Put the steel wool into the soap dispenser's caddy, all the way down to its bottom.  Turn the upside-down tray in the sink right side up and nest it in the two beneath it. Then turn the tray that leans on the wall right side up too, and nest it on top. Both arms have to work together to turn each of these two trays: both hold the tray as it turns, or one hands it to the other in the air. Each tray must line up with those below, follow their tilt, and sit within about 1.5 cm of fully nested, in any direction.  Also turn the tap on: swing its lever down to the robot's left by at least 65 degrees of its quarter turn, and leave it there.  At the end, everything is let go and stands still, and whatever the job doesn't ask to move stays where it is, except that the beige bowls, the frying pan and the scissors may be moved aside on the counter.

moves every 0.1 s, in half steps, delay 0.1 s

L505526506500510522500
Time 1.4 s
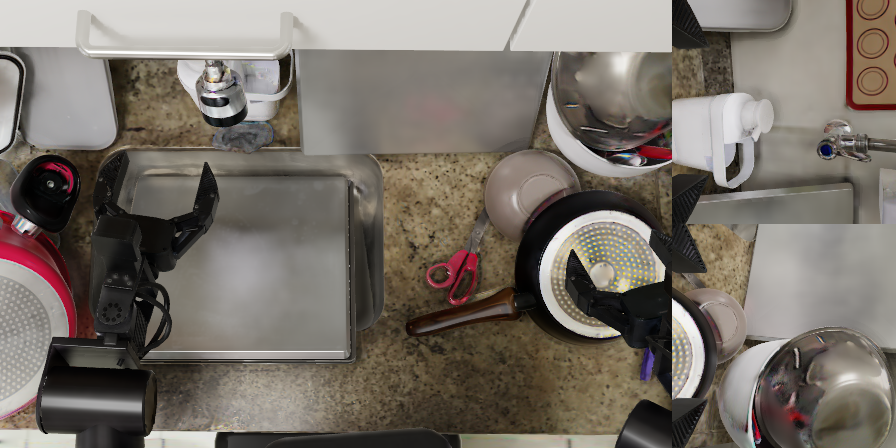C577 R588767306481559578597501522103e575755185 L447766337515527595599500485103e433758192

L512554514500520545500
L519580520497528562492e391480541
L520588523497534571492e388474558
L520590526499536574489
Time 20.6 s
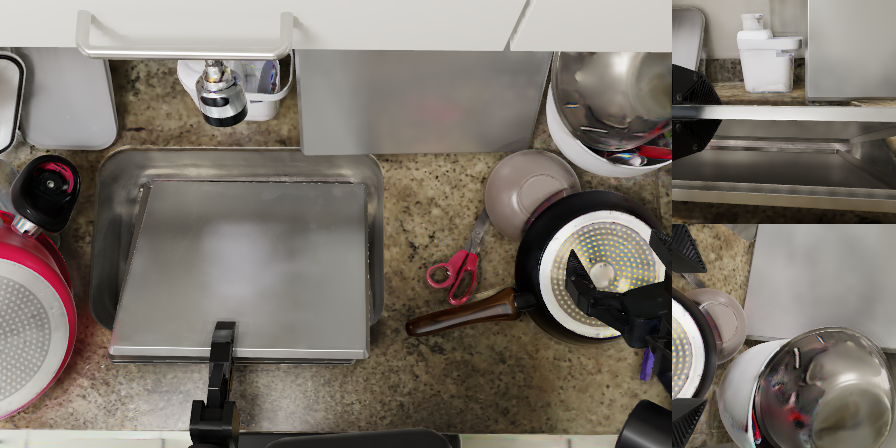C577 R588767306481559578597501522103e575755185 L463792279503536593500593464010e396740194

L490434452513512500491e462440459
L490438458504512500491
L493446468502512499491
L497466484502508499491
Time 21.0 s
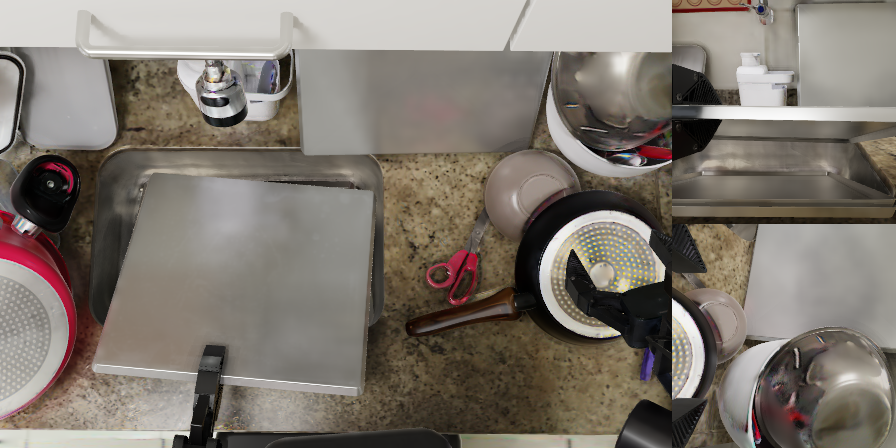C577 R588767306481559578597501522103e575755185 L461781270510528595498596472010e390730188

L500484496
L501490502
L502490504
L503490505
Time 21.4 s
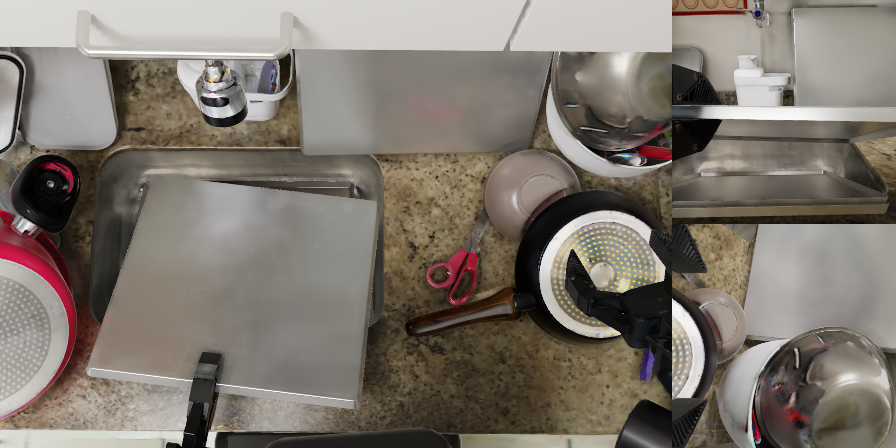C577 R588767306481559578597501522103e575755185 L460779268513528595497596472010e387727188

L503490505
L502492504
L502494504
L501496502
hold
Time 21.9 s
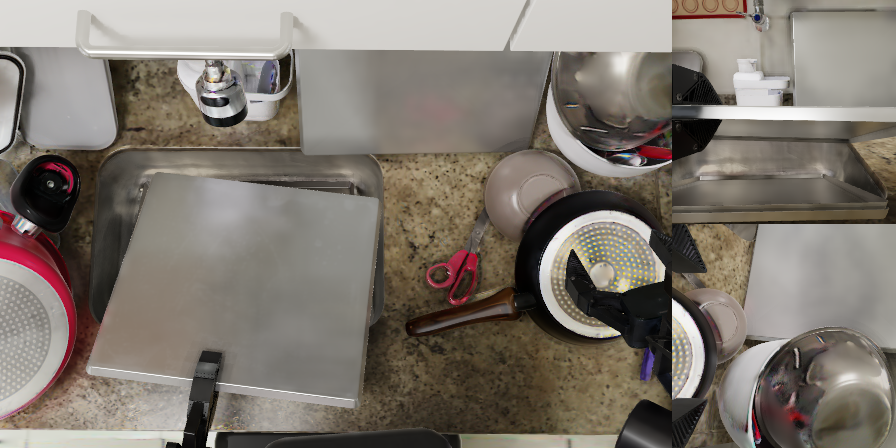C577 R588767306481559578597501522103e575755185 L461778269513527595497596473010e386726189

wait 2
R484488499515482495500 L493478504513508494491
R470476497529464490500 L487454509526518489491
R466482486535454489491 L474434515535524489491
R460476486542446486491e541460444 L470430512539528488491
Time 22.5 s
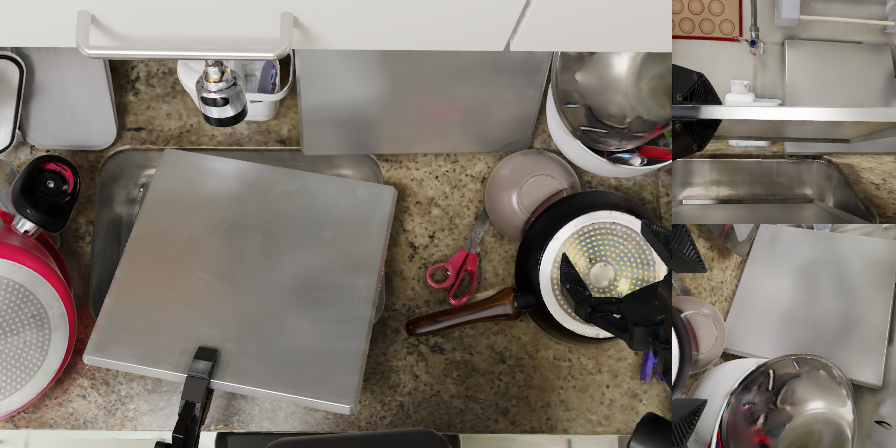C577 R583762307468547582591491540103e574753179 L460771270522513597503599486010e381719194

R460476486544444485486e571462467 L474428515539532488491
R461480484543442483490 L477438516534532488491
R457476490546442484489 L488450521522536487491
R454470498546442484492e570504570 L497462526512542488491
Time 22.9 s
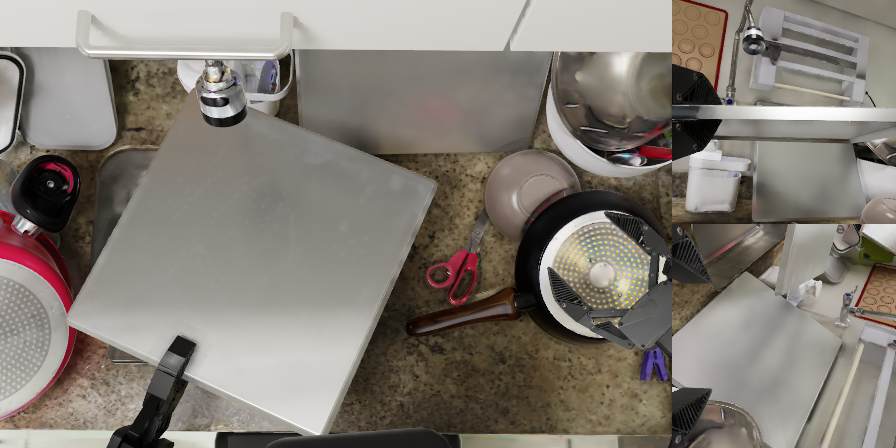C577 R574756304441528576569467565090e583748175 L456757272540487591514599508010e373706206

R453466501547442486489e572506592 L506470530501548488491
R453466499547440483492 L511478535496550491491
R453464501548442485489 L513480536496550491491
R453458503548442485492 L512480539495548489491
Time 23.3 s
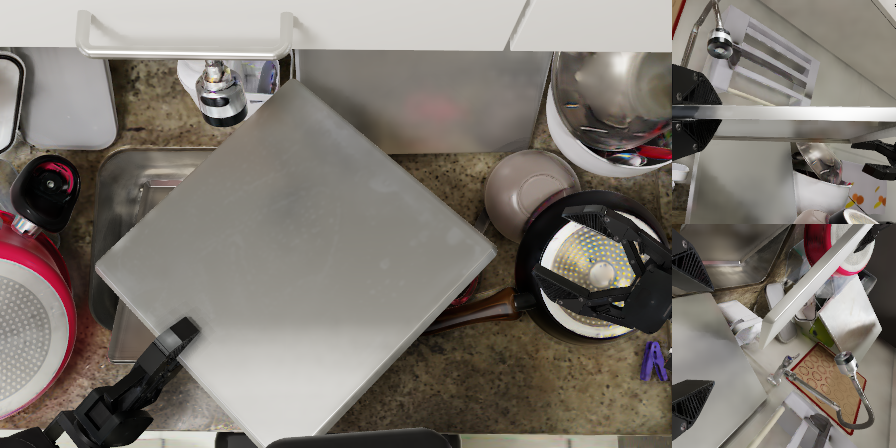C577 R563749302415513550532437571079e595749193 L459751276566480572528596501010e371691219

R451460504548440485489 L513478540494548487491
R451458504550440484492 L512478543494546487491
R445462505545446487489e524460631 L507478541496536488491
R439466503541452489492e516454615 L505478542498526487491
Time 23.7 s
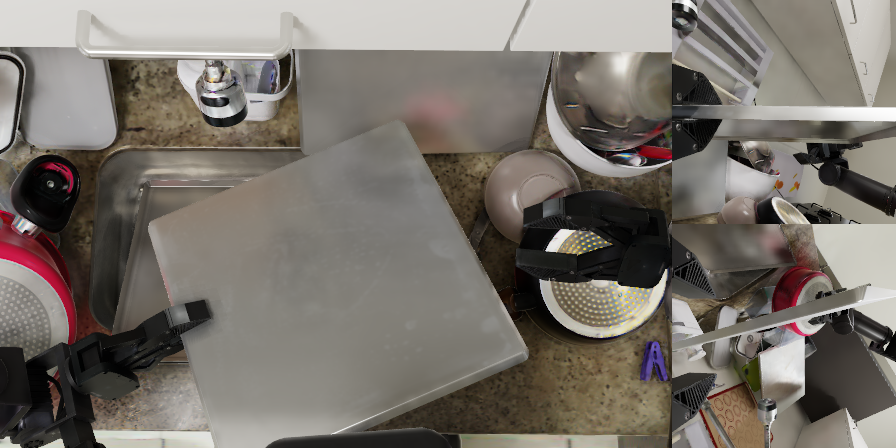C577 R552740300401512509494411545067e601747223 L463748280589477540534592478010e372699219

R428492500522472489483 L502484530501512493491
R413504500507492496486 L496486524504498496491
R423508493501498502470 L496492511
R439508494499498503476e494506496 L496496506
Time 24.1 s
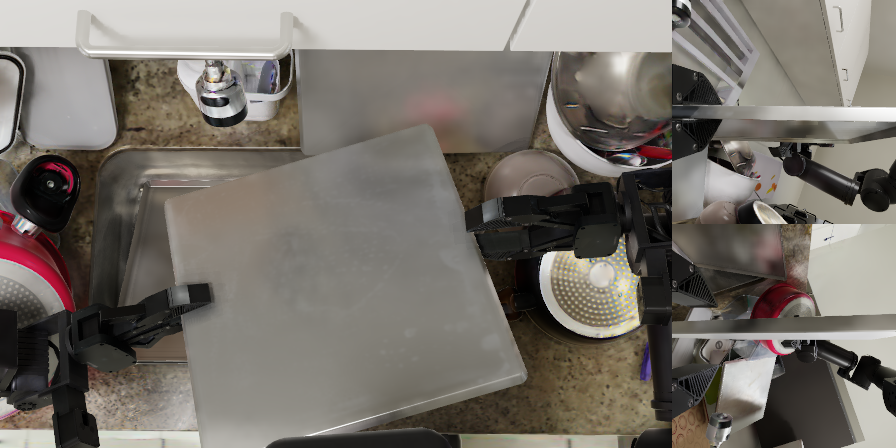C577 R537739300402517495482407531049e600745235 L464746284591474532535590476010e374710218

R468504498501500502464e516488501 L498496505
R491506495501498497474 L498496505
R499504498499500498482
R500500500500500500493
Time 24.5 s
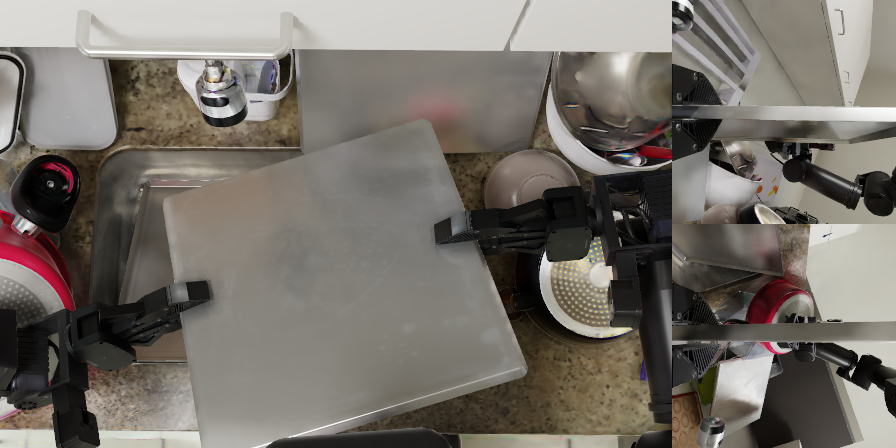C577 R531740299401516495483406531013e600745235 L464745285590473533536590476010e374710218

hold
hold
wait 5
R505500488488502495490 L505506493487502497491
R510500479476504492490 L511512486475504494491
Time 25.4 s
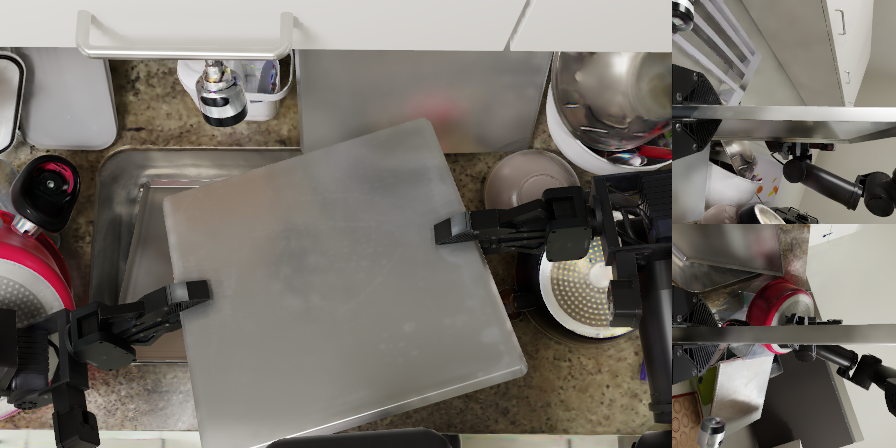C577 R531740299402517494482407532011e602744233 L464745285590473533536589474010e375710218

R519506462457508485504 L518524473455508491491
R524506450441512480500e587442415 L524530463438512488491
R528510439430514476490e596418415 L530538452427516487491
R529514437423514475504 L532542447420518488491
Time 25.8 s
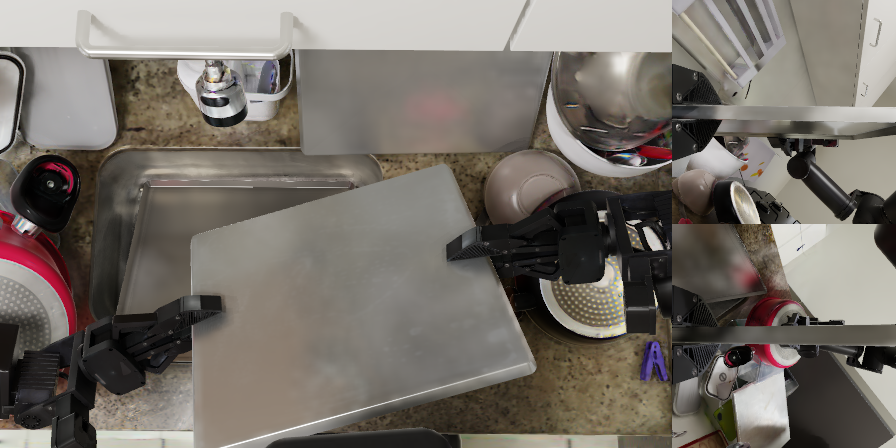C577 R535740292404526494476427564011e614736222 L468749279591479537540570441010e375712217

R526518440421512476500 L530544443419518489491
R524520446421512476500 L528540444420520491491
R524522453421512476500 L527538442420522491491
R522524458422512478500e529420499 L527534442420522491490
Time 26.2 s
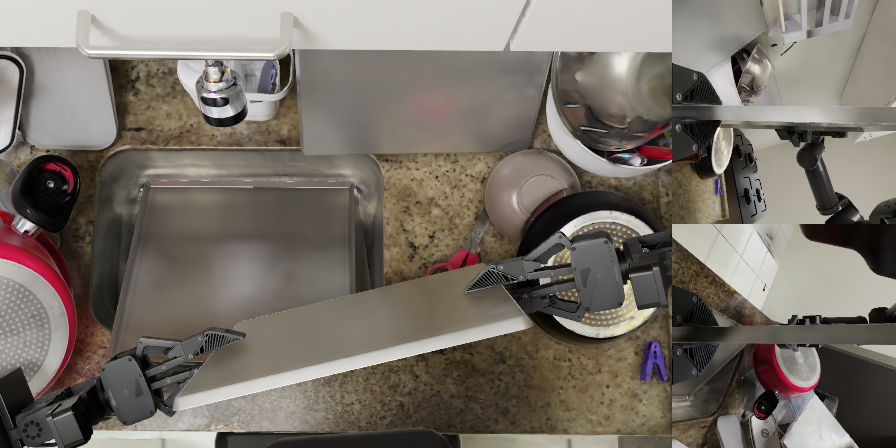C577 R540743281407535485477479595011e629715212 L474756270594492533534520408011e374710215

R519526466422510478490e517442516 L524530444420522488490
R516526470421510481490 L521526447422522487490
R515526477421508481504 L518520451422522487490
R513524485421508481500 L516516456423520484490
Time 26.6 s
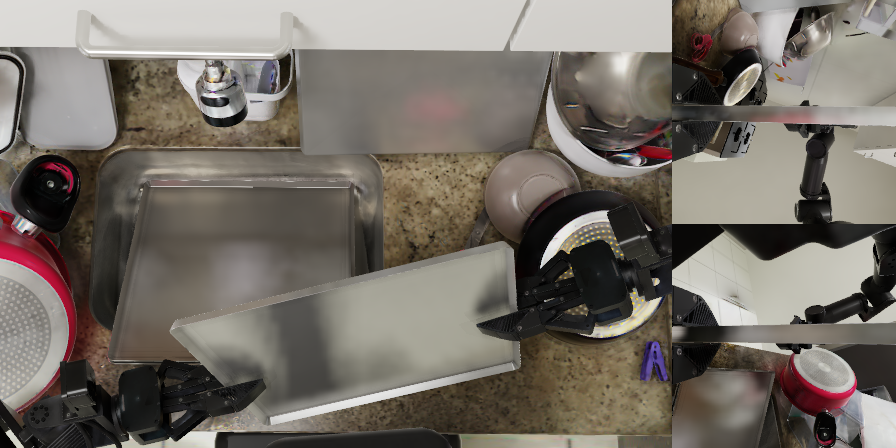C577 R544749274411535471487540591011e632704216 L479763259598499520518460410011e373706215

R506522495424506482490 L513512467424516482490
R504520503427506483490 L512512470426514481490
R500520509432506484504 L507510479431510483490
R498520514437504486500 L506510486437508484490
